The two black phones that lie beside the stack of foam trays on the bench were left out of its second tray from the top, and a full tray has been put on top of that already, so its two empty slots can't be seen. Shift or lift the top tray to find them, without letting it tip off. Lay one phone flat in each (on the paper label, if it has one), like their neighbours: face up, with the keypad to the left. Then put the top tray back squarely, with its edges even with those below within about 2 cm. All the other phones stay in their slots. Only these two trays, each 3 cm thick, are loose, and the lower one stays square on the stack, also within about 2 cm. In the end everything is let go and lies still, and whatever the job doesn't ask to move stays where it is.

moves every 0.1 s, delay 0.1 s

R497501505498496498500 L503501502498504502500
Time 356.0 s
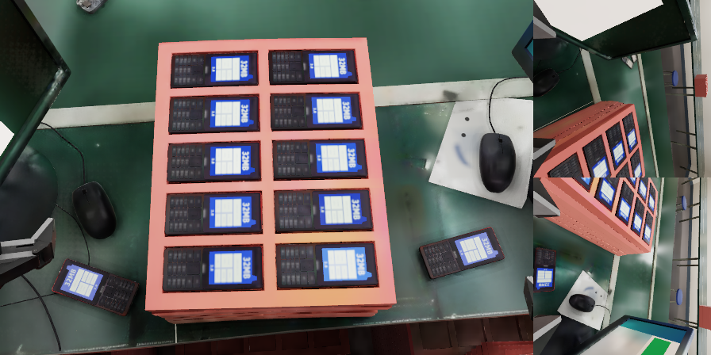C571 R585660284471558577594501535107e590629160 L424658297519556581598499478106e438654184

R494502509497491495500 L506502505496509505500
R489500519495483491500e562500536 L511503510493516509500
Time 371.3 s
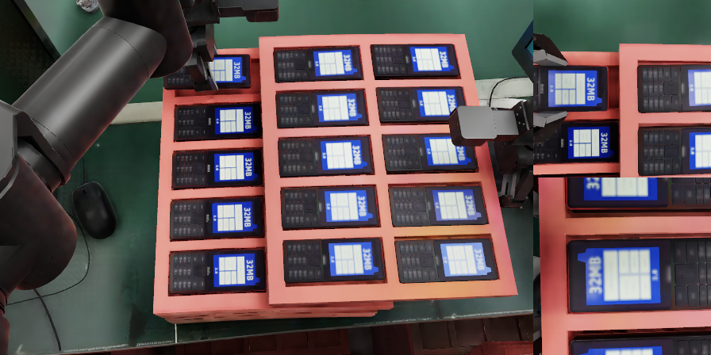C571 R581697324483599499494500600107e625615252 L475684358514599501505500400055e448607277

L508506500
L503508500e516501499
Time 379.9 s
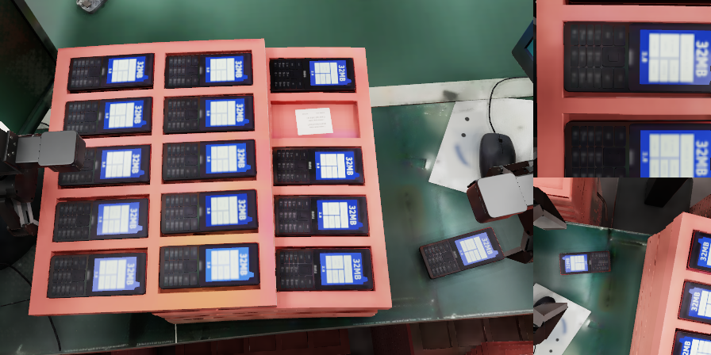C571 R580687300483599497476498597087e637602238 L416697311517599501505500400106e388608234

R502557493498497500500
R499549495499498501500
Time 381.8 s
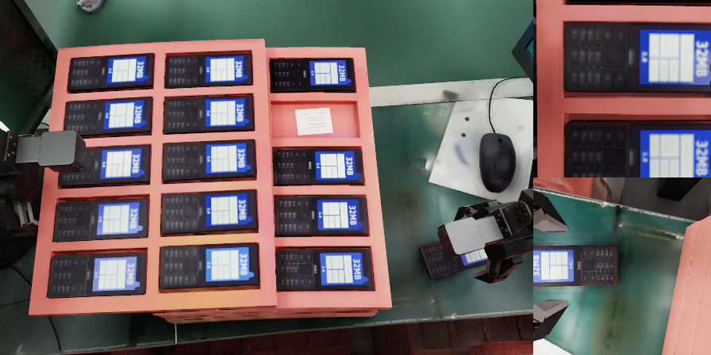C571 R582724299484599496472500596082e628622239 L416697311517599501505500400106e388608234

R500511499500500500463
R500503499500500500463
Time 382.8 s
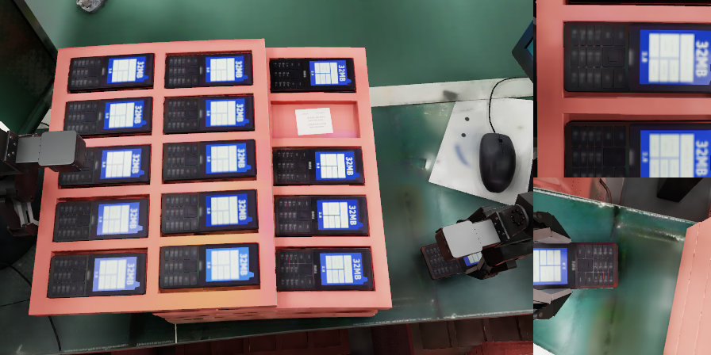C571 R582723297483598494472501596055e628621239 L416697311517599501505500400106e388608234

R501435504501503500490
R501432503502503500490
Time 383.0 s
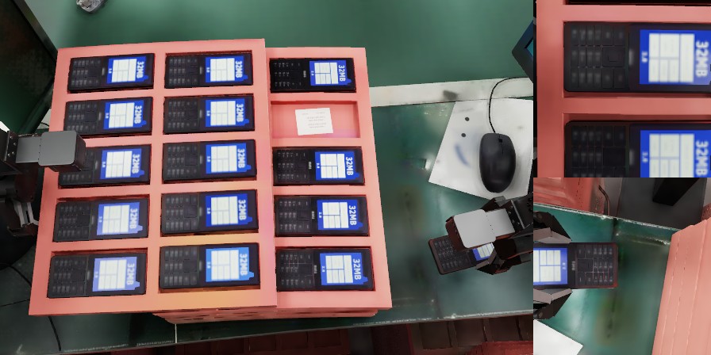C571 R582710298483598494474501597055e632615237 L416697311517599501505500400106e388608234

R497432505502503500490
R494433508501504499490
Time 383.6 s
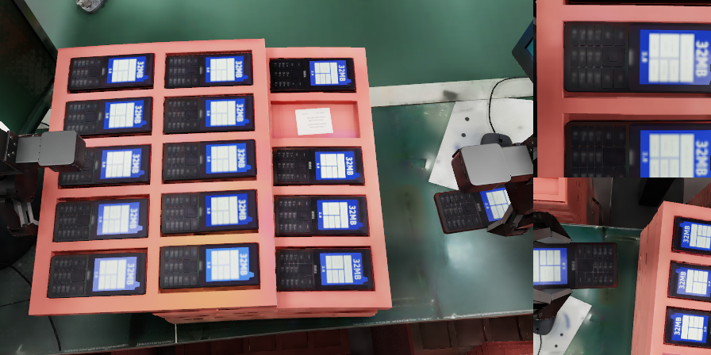C571 R572677306485599496484501599055e631612243 L416697311517599501505500400106e388608234

R442497542501503501490
R442497544501503501490
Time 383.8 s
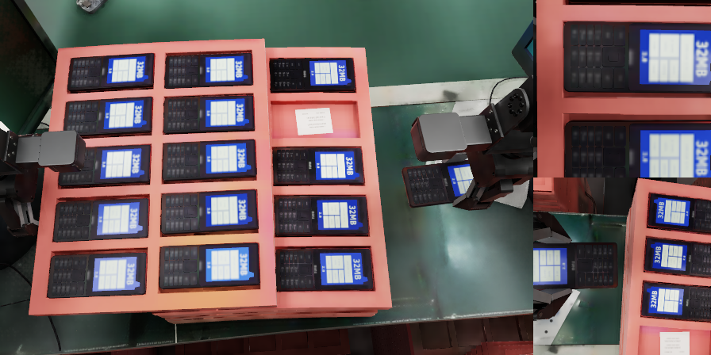C571 R561677314485599497487501599055e622620252 L416697311517599501505500400106e388608234

R443497543501503500490
R444497543501503500490e448498547
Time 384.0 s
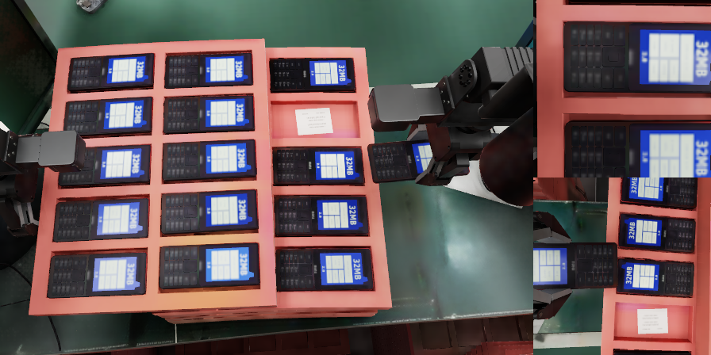C571 R549677322484599498490501599055e611624262 L416697311517599501505500400106e388608234

R448498540501503500490e451491542
R453496540501503499490
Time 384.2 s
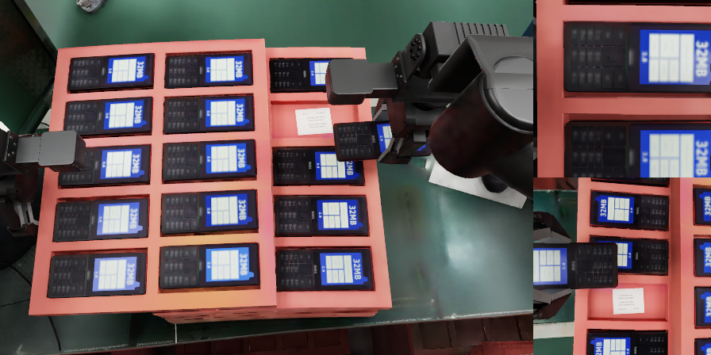C571 R537678330484599498492501600055e600624270 L416697311517599501505500400106e388608234

R461503529
R468509520501501499490
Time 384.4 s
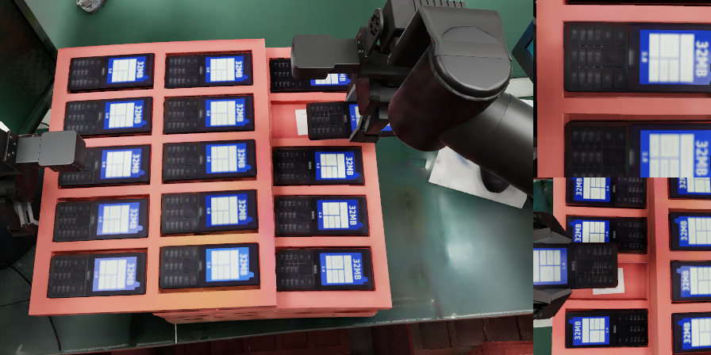C571 R528678337485599498494501600055e590623276 L416697311517599501505500400106e388608234

R480515509
R486515503501500498490
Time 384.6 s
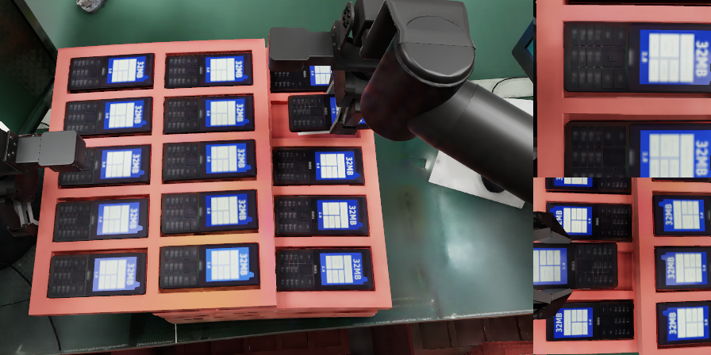C571 R522680339485599499495500600055e584623278 L416697311517599501505500400106e388608234

R495509501
R498503499e498496503
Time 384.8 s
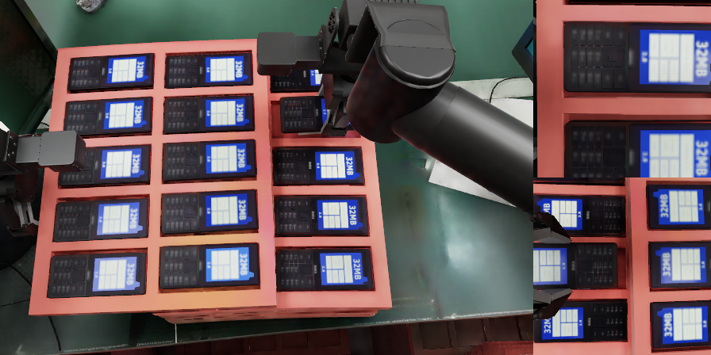C571 R520683340487599499495500600055e581623279 L416697311517599501505500400106e388608234

hold
R502498503
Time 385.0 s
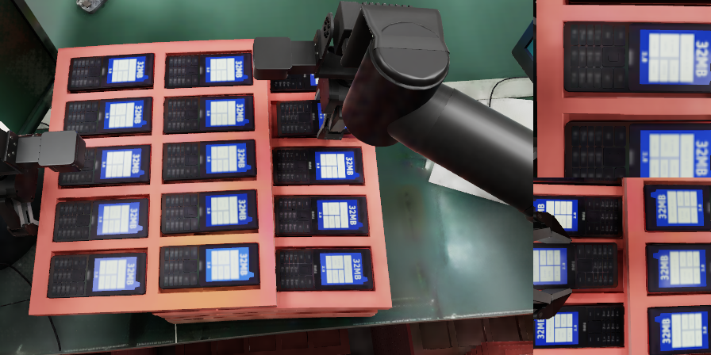C571 R520684339487599499495500600055e580623279 L416697311517599501505500400106e388608234

R501498503
R501498502
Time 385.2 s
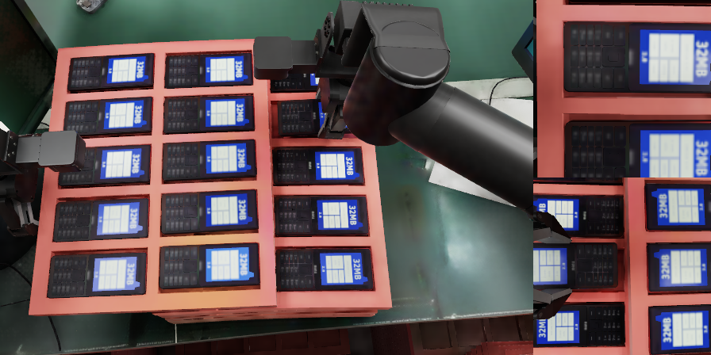C571 R520684339487599499495500600055e581623279 L416697311517599501505500400106e388608234

R500498501
hold
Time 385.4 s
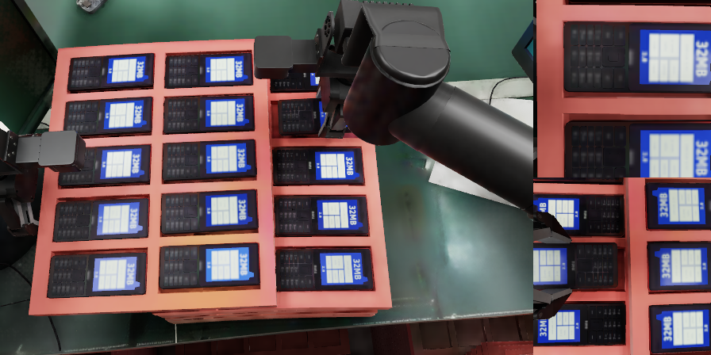C571 R520684340487599500495500600055e581623279 L416697311517599501505500400106e388608234

hold
hold
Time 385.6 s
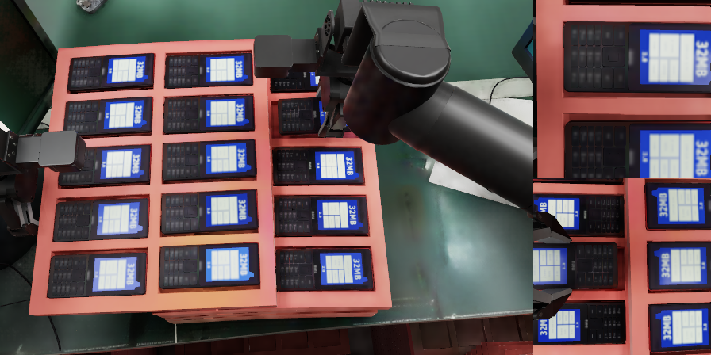C571 R520684340487599500495500600055e581623279 L416697311517599501505500400106e388608234

hold
R497501501
R494503502
R494505501
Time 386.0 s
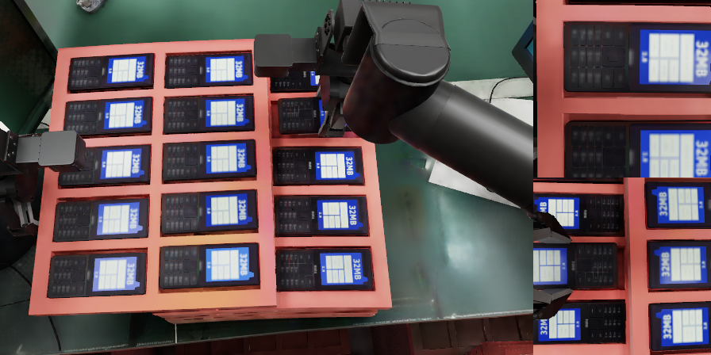C571 R519684340487599500495500600055e580623279 L416697311517599501505500400106e388608234

R496506500
R496505500
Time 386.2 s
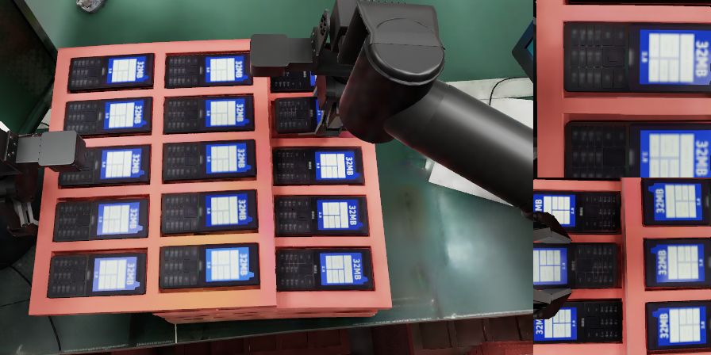C571 R519684341487599500495499600055e579623279 L416697311517599501505500400106e388608234

R494504499499500501490
R495504498499500503490
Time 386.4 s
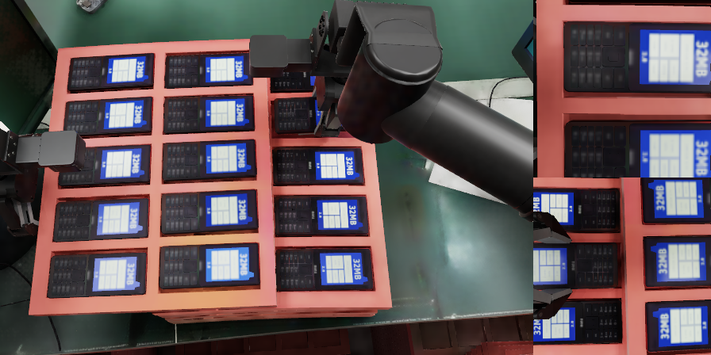C571 R518685341487599500495500600055e579623279 L416697311517599501505500400106e388608234

R497506499500500504490
R500505499
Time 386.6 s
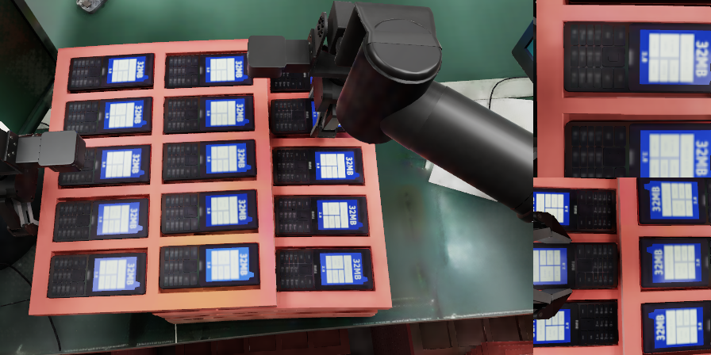C571 R517686341485599499495500600055e578624279 L416697311517599501505500400106e388608234

R500502499
hold
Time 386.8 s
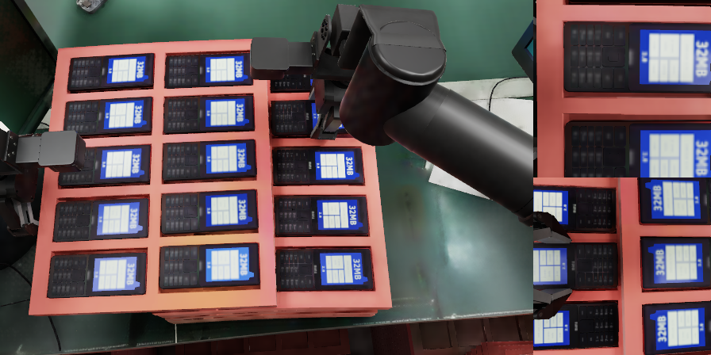C571 R517687340483599499495500600055e579624279 L416697311517599501505500400106e388608234

hold
R500501500500500500519
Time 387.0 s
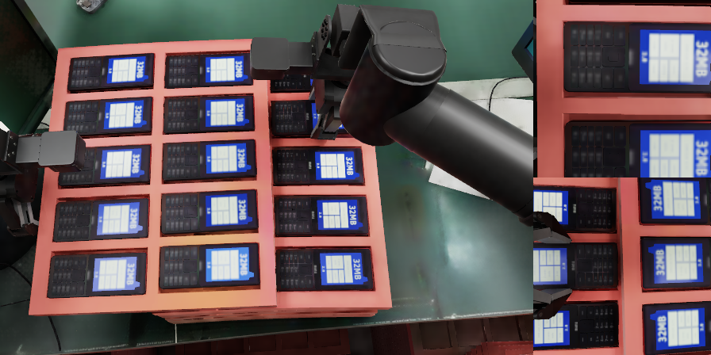C571 R517687340483599499495500600055e579624278 L416697311517599501505500400106e388608234

R500501500500500500519
R499500500500500500515
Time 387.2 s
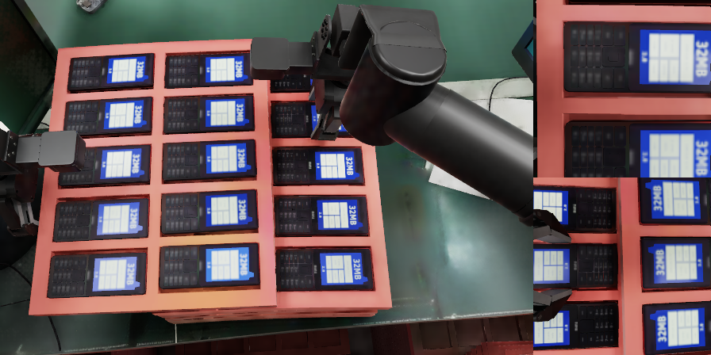C571 R517687340483599499495500600063e579624278 L416697311517599501505500400106e388608234

hold
hold
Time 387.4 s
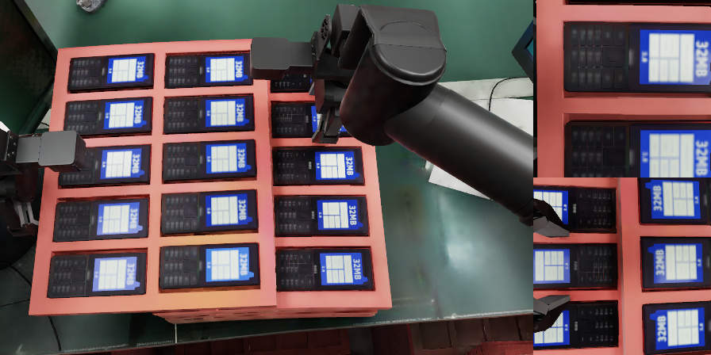C571 R517687340483599499495500600072e579624278 L416697311517599501505500400106e388608234

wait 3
R503489499500500500507
R505478499500500500507
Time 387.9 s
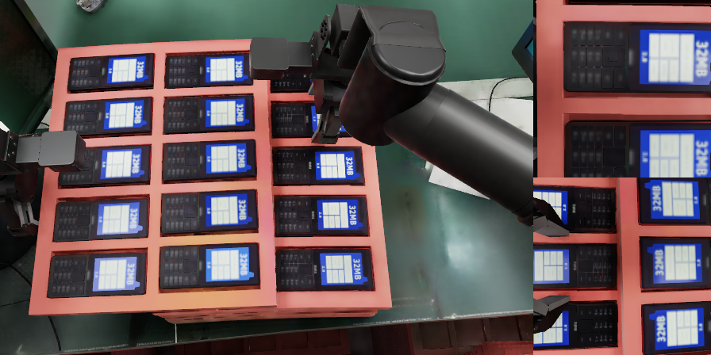C571 R517686340483599499495500600074e579624279 L416697311517599501505500400106e388608234

R526471494500500500518
R545469487500500500515
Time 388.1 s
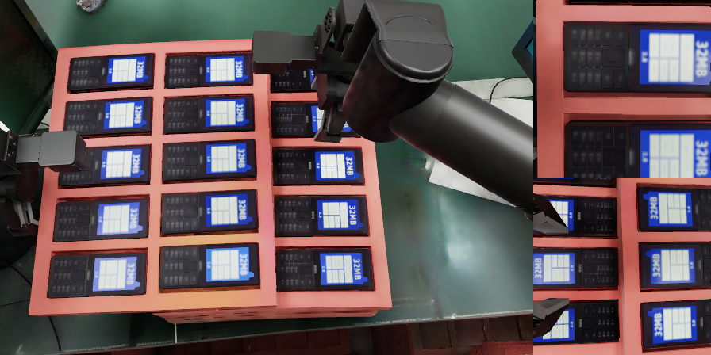C571 R520680338483599498494501600083e585622278 L416697311517599501505500400106e388608234

R552475485501501500519
R547481484501500500512
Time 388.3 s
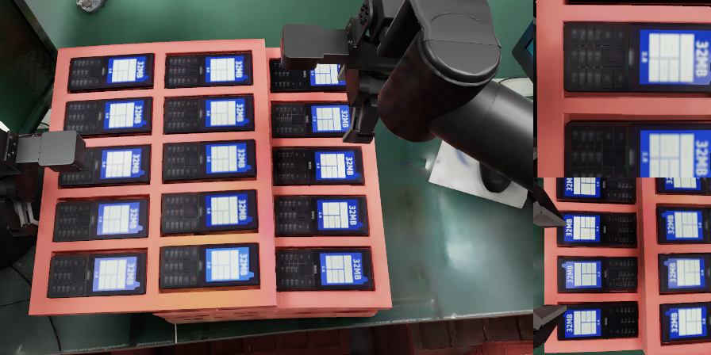C571 R529675337483599499495500600093e592620277 L416697311517599501505500400106e388608234

R535488486500500500511
R526491491500500500506e526487491
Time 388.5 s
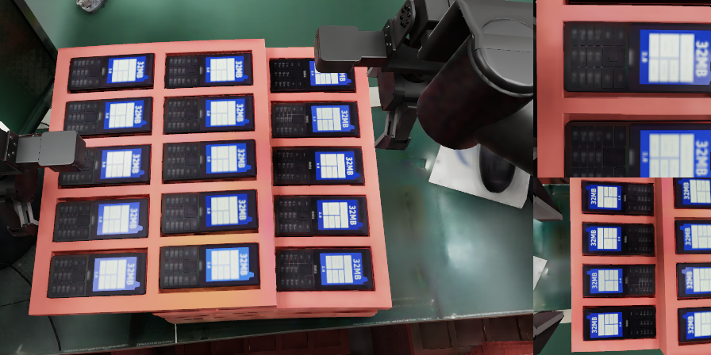C571 R538672334483599500495500600102e600619274 L416697311517599501505500400106e388608234

R512496494e514489497
R507497500
